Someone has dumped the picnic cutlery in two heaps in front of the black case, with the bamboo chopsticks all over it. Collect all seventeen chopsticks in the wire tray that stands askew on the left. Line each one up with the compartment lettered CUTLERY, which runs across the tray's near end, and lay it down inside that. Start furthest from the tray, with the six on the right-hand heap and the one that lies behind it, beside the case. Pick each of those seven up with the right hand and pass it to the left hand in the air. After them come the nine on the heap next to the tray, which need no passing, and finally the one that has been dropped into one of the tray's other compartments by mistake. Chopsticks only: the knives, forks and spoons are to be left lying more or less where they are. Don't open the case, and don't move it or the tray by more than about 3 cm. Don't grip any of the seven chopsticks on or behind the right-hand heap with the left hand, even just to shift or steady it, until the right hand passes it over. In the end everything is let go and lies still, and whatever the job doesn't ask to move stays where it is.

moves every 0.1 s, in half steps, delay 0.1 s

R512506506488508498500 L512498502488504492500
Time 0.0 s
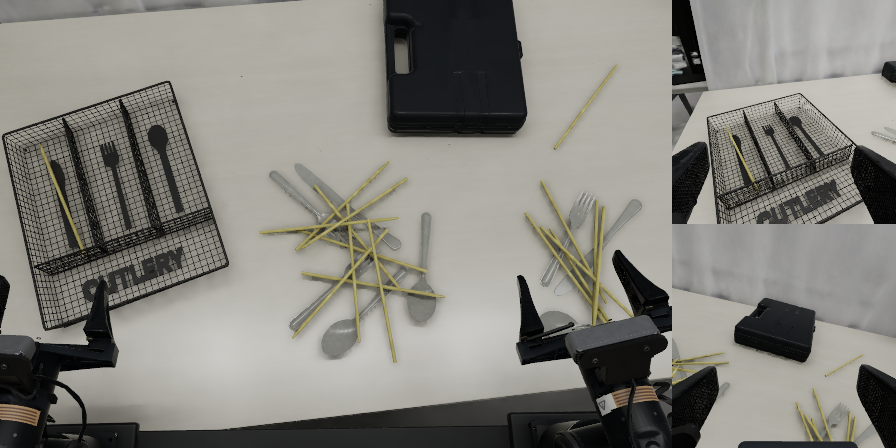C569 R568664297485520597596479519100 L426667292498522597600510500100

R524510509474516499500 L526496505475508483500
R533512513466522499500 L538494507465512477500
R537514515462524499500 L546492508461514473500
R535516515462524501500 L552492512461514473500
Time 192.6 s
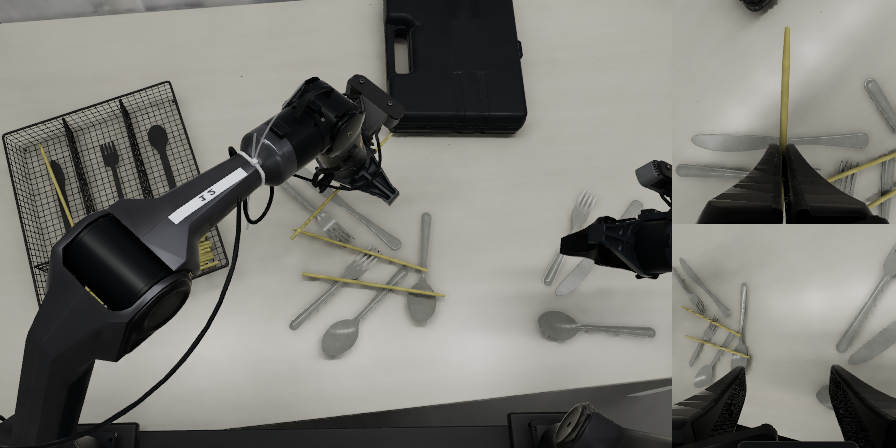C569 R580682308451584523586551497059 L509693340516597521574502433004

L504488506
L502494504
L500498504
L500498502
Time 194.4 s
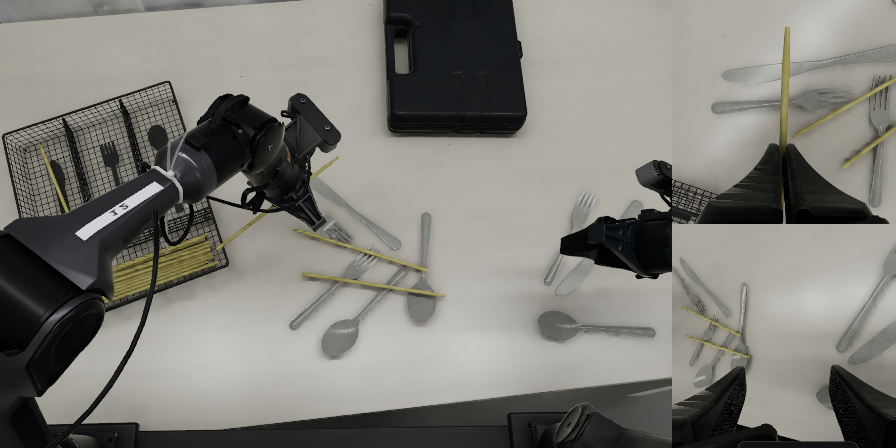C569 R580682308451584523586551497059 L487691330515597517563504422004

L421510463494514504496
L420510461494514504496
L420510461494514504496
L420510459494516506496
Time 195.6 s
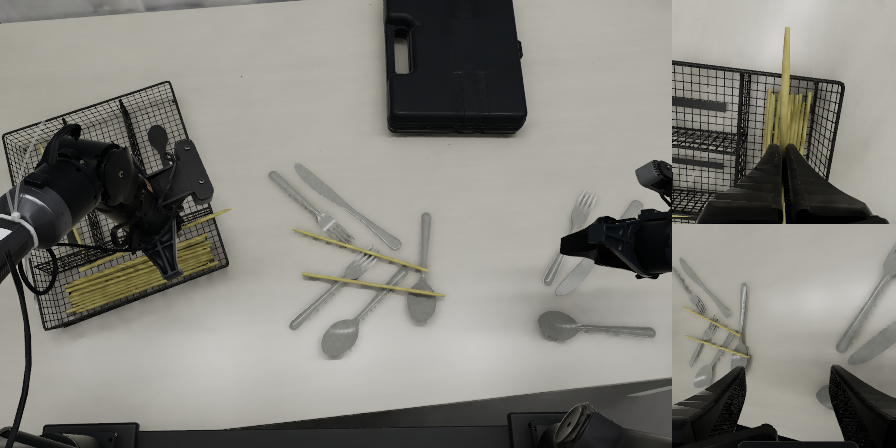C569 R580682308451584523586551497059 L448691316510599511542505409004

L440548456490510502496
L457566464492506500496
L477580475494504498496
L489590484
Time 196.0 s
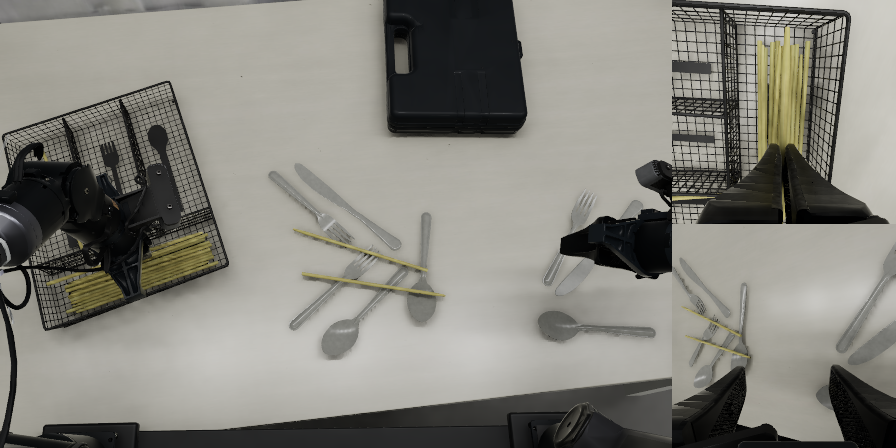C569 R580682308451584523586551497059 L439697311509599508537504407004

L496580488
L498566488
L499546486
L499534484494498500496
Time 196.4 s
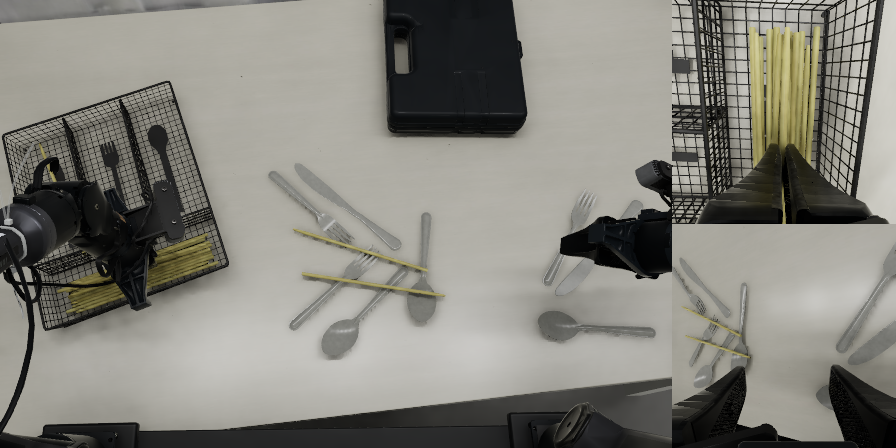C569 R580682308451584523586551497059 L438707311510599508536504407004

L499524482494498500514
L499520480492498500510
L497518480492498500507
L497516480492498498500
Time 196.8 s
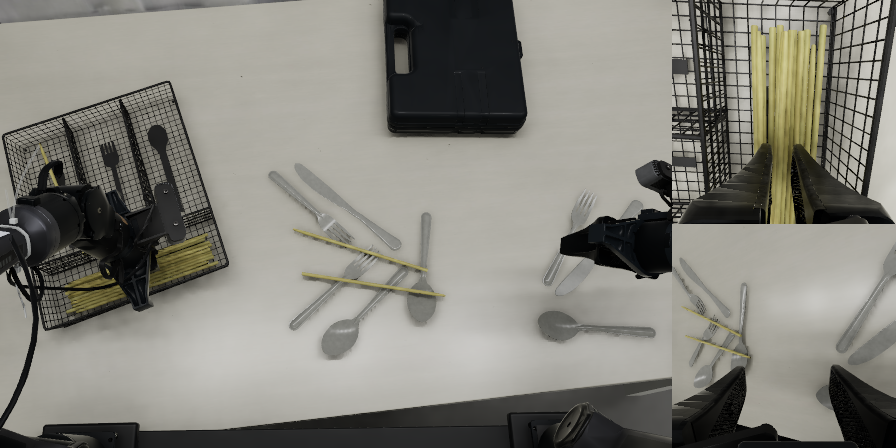C569 R580682308451584523586551497059 L438709311510599509536505407014

L499516480492498498500
L499516480490500500500
L499482484492500500500
L500448490
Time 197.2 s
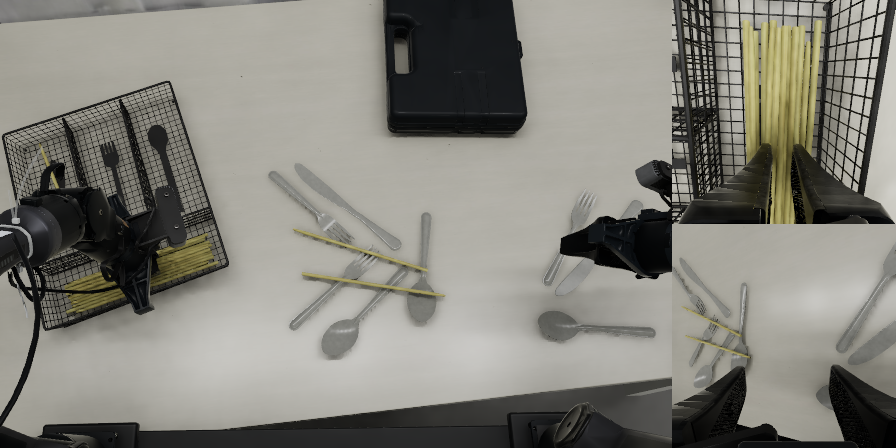C569 R580682308451584523586551497059 L438710310510599507537503407014

L508416494498504500500
L514398501500508502500
L534412507502514502500
L552428506502520504500
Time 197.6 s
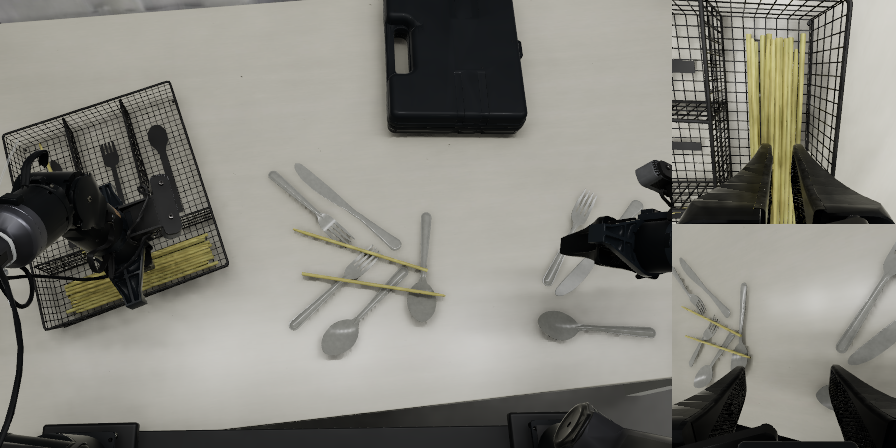C569 R580682308451584523586551497059 L440699310510599506534502406014

L568454507502522504512
L576470511502522504512
L581482513502522504506
L581492513500522504500
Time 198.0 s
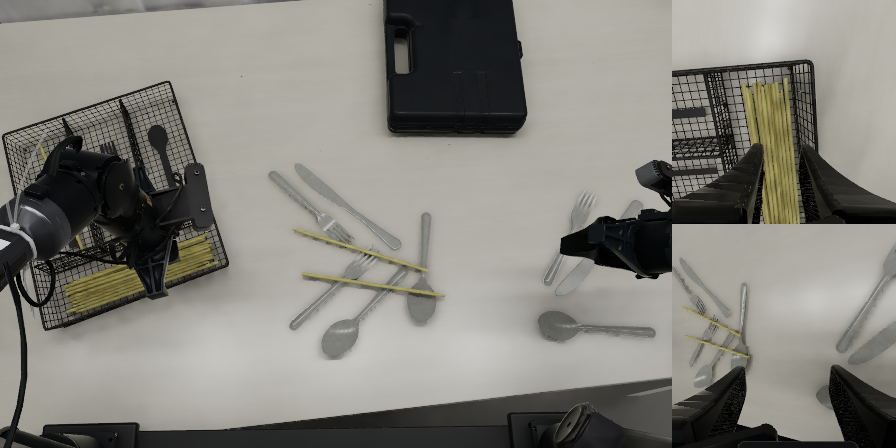C569 R580682308451584523586551497059 L451692311510599507522504403025

L580496511500522504500
L580496511500522504500
L582496511502524504500
L583496513502524504500
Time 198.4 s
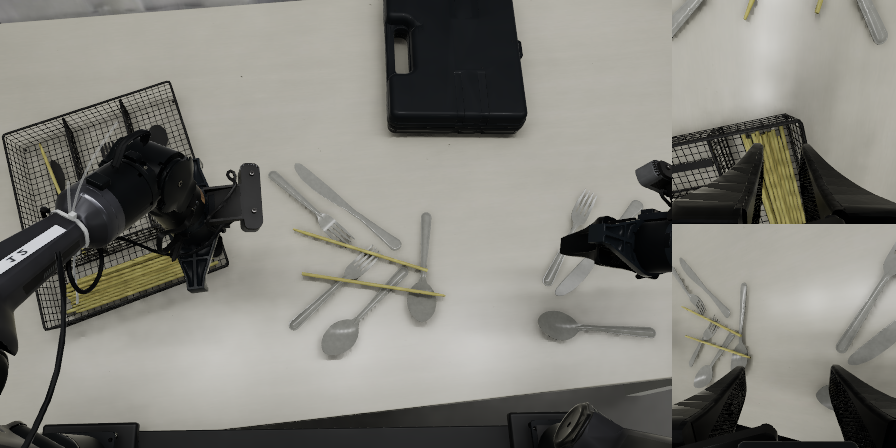C569 R580682308451584523586551497059 L465692314509599506509505401025

L583496513502524504500
L581496513502522504500
L580494511500522504500
L582494511500522506500
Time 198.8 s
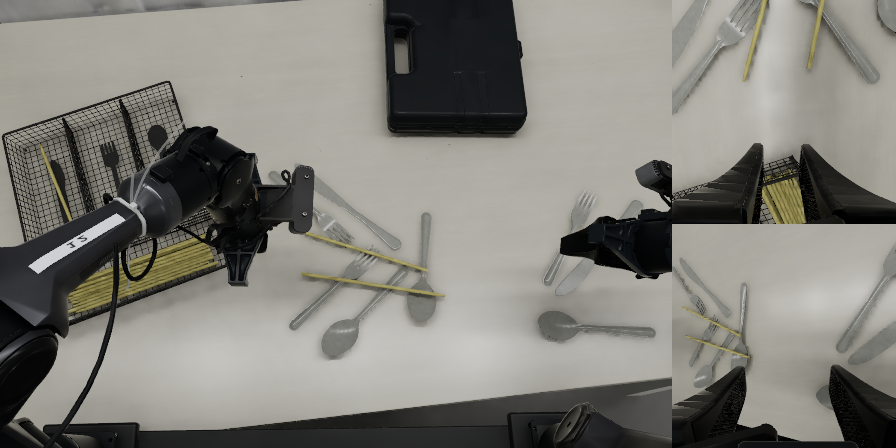C569 R580682308451584523586551497059 L479692316509599506496506400025

L582494511500524506500
L580496511502524506500
L578494509502522504500
L572494509502522504500
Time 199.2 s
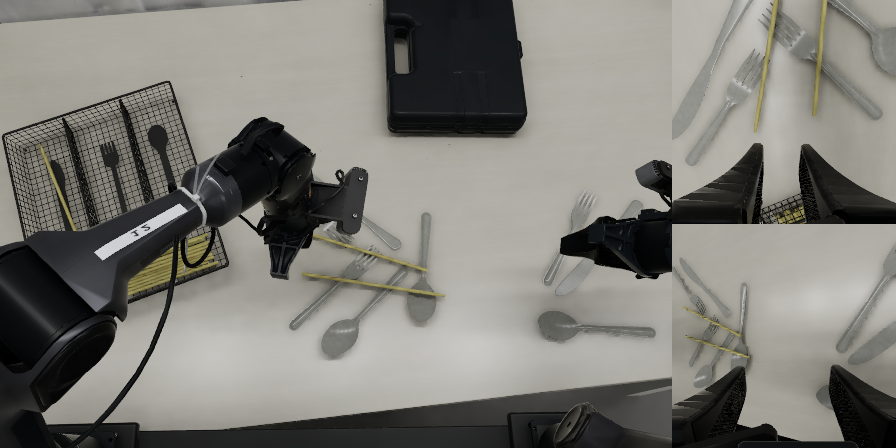C569 R580682308451584523586551497059 L493693318508600505483507402025

L554494506502518504500
L542494504500516504500
L536494505500514504500
L532494505500512504500
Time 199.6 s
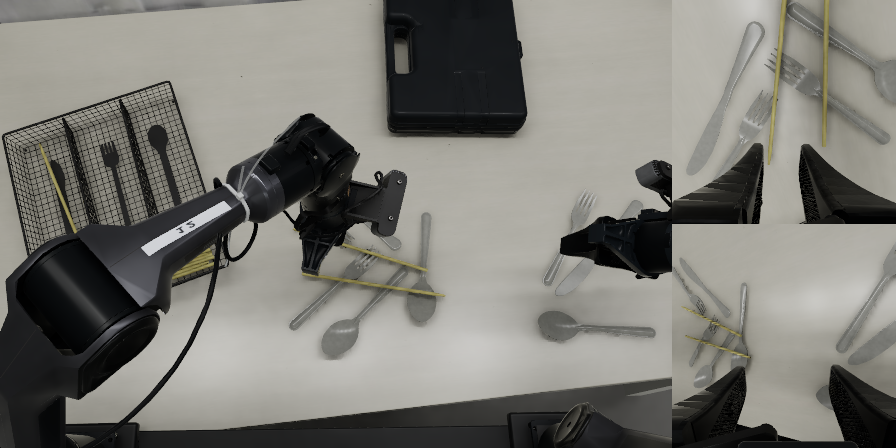C569 R580682308451584523586551497059 L502693319508600505475507403025

L528492503502510504500
L522492501502510502500
L520492501502510502500
L512492502500508502500
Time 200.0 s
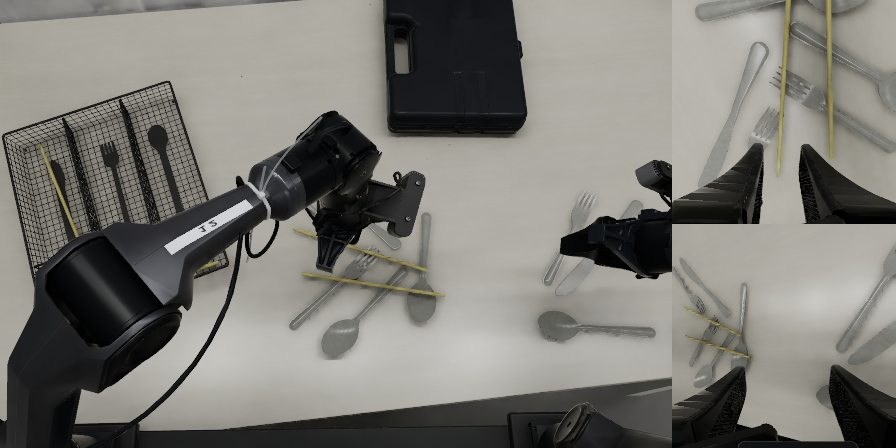C569 R580682308451584523586551497059 L507693320507600505471507405025

L506500500
L502506500
L502510500
L502506500
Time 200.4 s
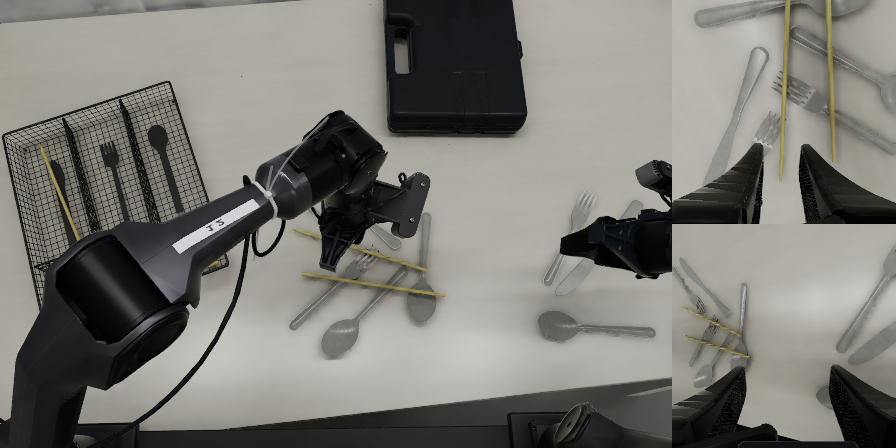C569 R580682308451584523586551497059 L508694320506600504469506405025

hold
hold
hold
hold
L524514493500502502489
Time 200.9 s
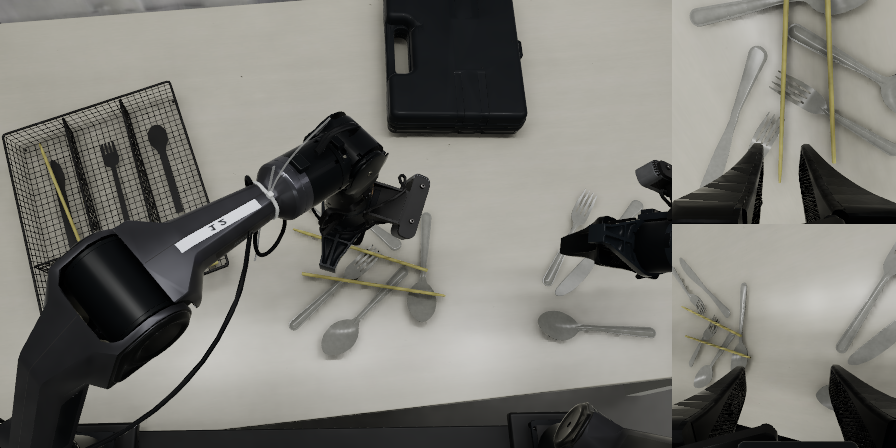C569 R580682308451584523586551497059 L508695320506600504469506405025

L548530486498500504489
L565540484500500502494
L569542481
L556548486498498502500
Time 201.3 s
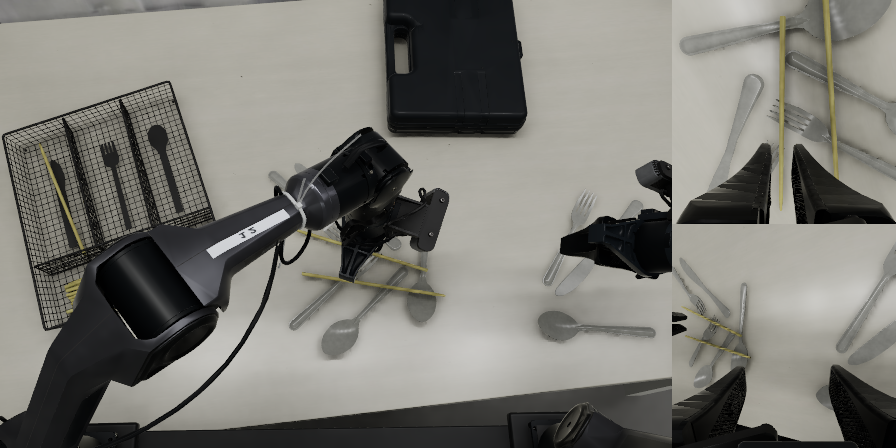C569 R580682308451584523586551497059 L515701318505600503466505406015

L544552492496496506500
L524552499496496506500
L510548502498496504500
L502534502
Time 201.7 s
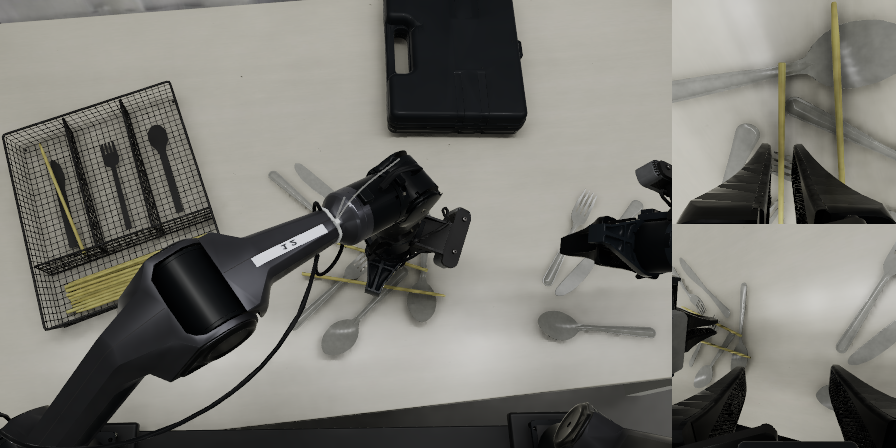C569 R580682308451584523586551497059 L522711316502600501466502406015

L502522504
L502510504
L502504502
hold
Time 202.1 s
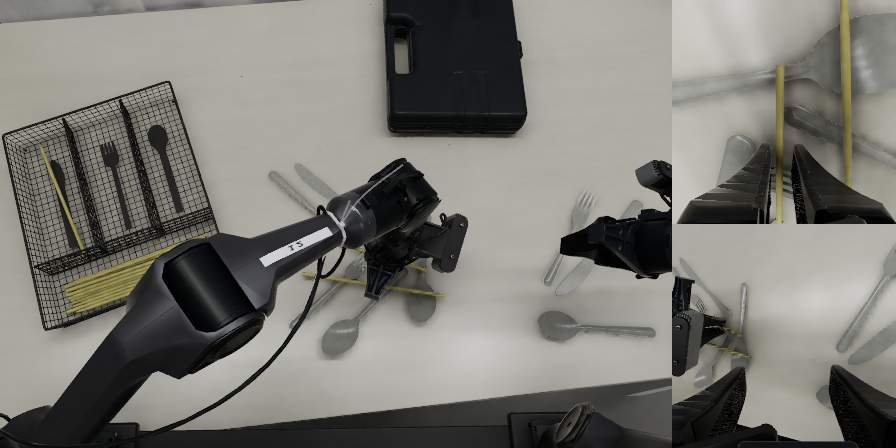C569 R580682308451584523586551497059 L522714316501600501467501406015

hold
hold
hold
L500500502500498500485
L500500502500498500485
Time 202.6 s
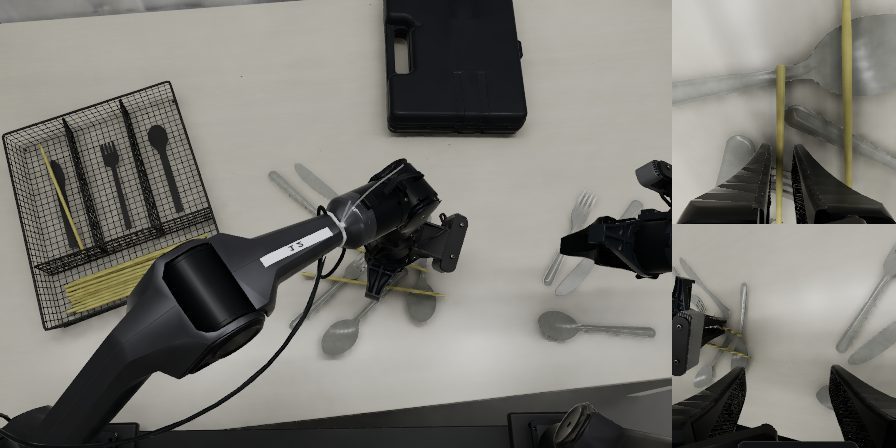C569 R580682308451584523586551497059 L522714316501600501467501405010

hold
hold
hold
L500488500
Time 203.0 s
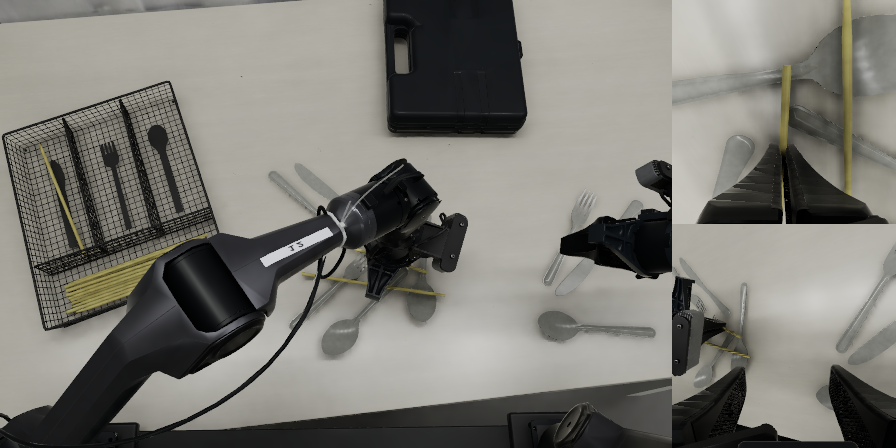C569 R580682308451584523586551497059 L522714316501600501468501405004

L500476500
L502436502508500490496
L502400502515500479496
L504372502521500471496
L506364506525500467496
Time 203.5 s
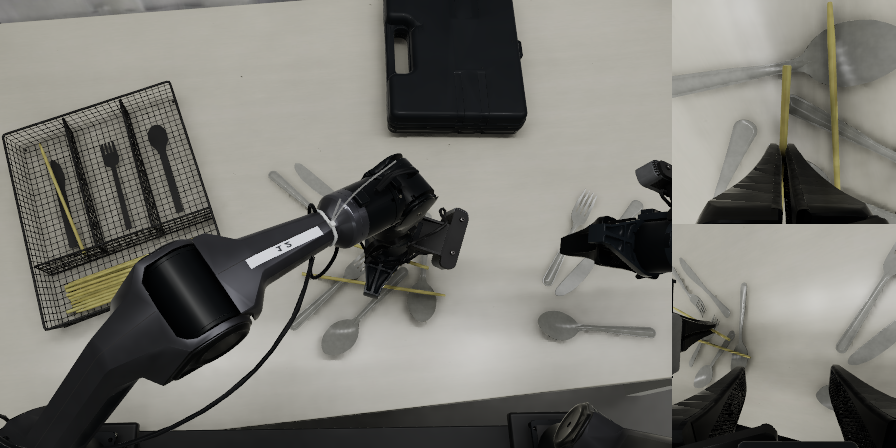C569 R580682308451584523586551497059 L521706315506600505468506405004

L506408506517500477496
L502450504510500488496
L500484500504500496496
L496494498
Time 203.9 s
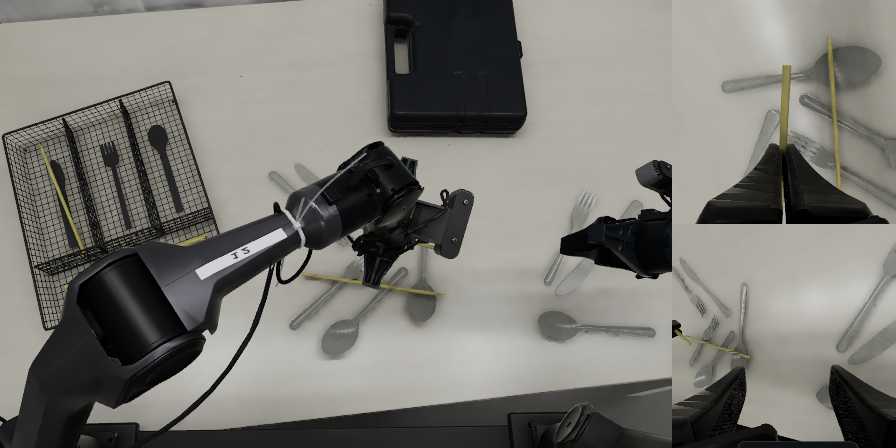C569 R580682308451584523586551497059 L523693316518598513470518406004

L498492500
L500488500
L500490500
L500492500
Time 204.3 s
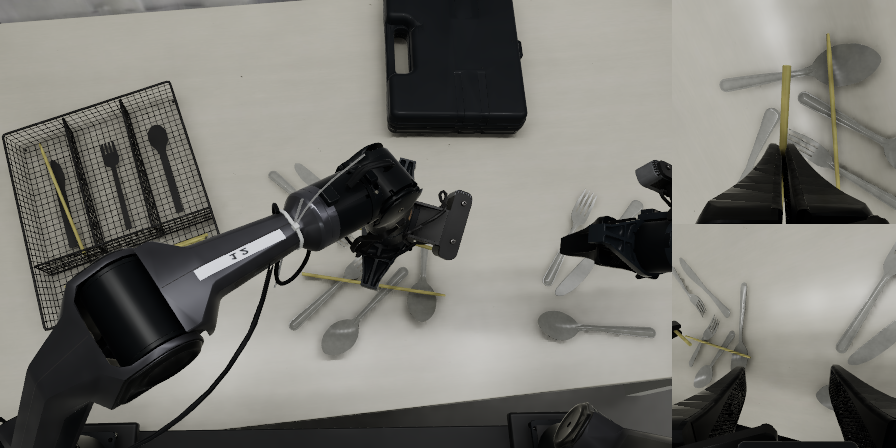C569 R580682308451584523586551497059 L522692316518597514470518406004

hold
hold
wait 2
L472502499496494500496
L444502500494486502496
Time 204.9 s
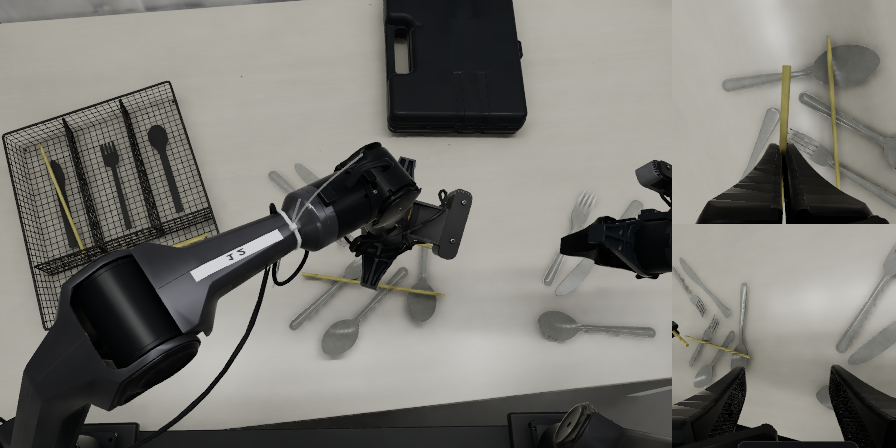C569 R580682308451584523586551497059 L522692316518597514470519407004

L424502499492482502496
L414502503492476502496
L414502503492476502496
L416502501490476502496
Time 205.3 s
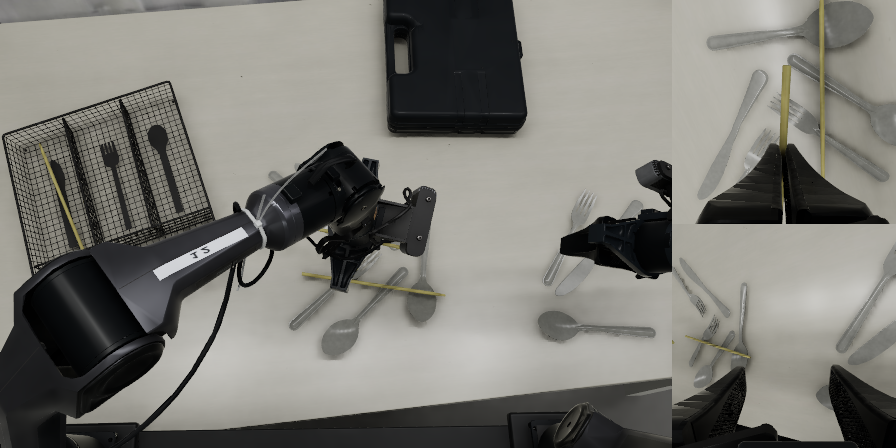C569 R580682308451584523586551497059 L510692315514598512477515404004

L418502501490476502496
L418502499492474502496
L418502499492474502496
L418502499492474502496
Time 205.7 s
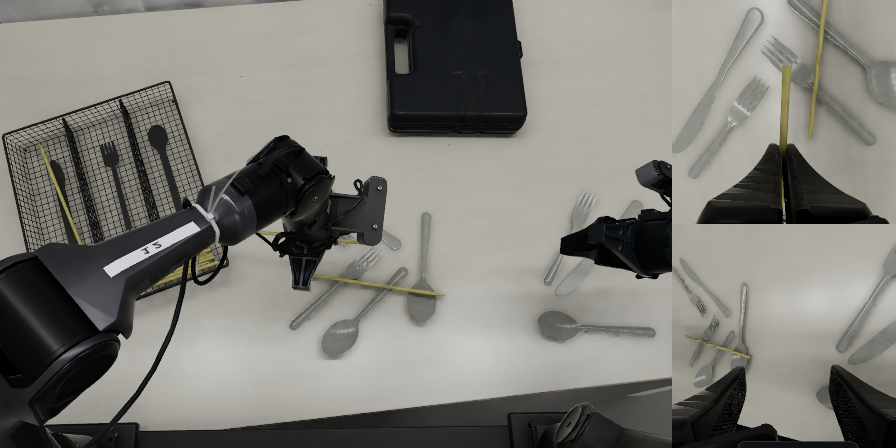C569 R580682308451584523586551497059 L496692315510599510490511401004

L416502499492476502496
L416504499492476504496
L416504497492476504496
L416504497492476504496
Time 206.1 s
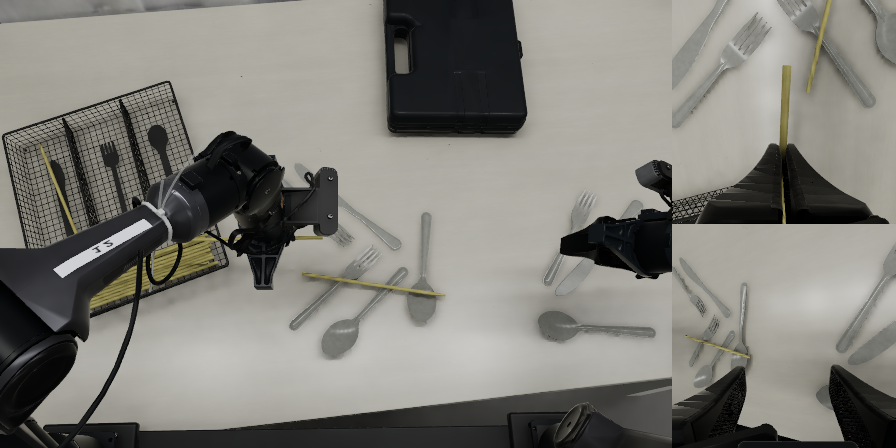C569 R580682308451584523586551497059 L482692315507599508502508400004

L414504497492476504496
L414504497492476504496
L414504497492476506496
L412504495492476506496
